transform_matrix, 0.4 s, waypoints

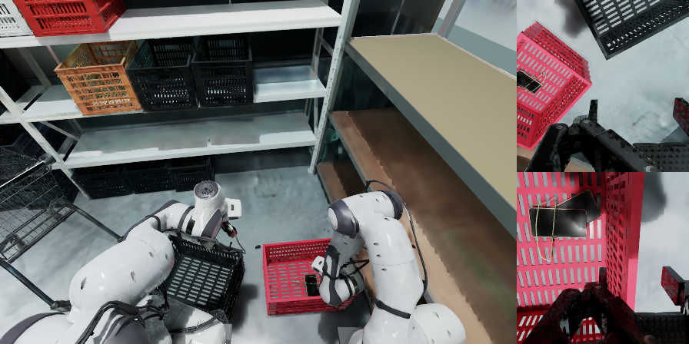R 272 -218 328, -10 0 -100, -99 -11 10, 58. L 372 245 738, 21 0 -98, 63 76 14, 77. Camera -129 78 1607, 68 3 -73, 3 -100 -1
right matrix: 0.108 -0.989 -0.097 0.272 -0.994 -0.109 0.005 -0.218 -0.015 0.096 -0.995 0.328; gripper: 0.058
left matrix: -0.749 0.630 0.208 0.372 0.644 0.765 0.003 0.245 -0.157 0.136 -0.978 0.738; gripper: 0.077

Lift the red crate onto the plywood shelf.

right matrix: 0.104 -0.991 -0.089 0.257 -0.995 -0.104 -0.002 -0.219 -0.007 0.089 -0.996 0.324
left matrix: -0.647 0.749 0.144 0.370 0.758 0.652 0.015 0.217 -0.083 0.119 -0.989 0.685; gripper: 0.071
